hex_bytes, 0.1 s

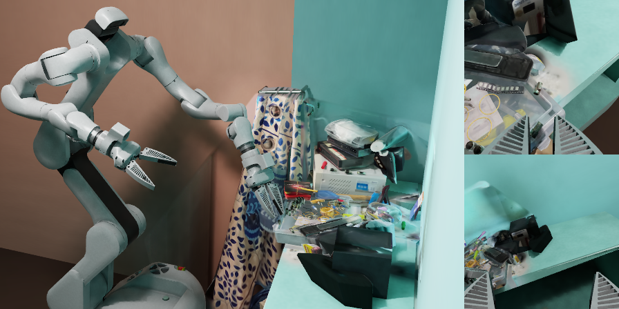R -219 615 1504, 87 38 -31, -43 28 -86, 119. L 156 813 1629, 39 77 -49, -82 6 -57, 29. Camera 916, 0 34 94, 100 0 0

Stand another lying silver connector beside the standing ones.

80080080080080080002D7F17F17F77818188BAC0B
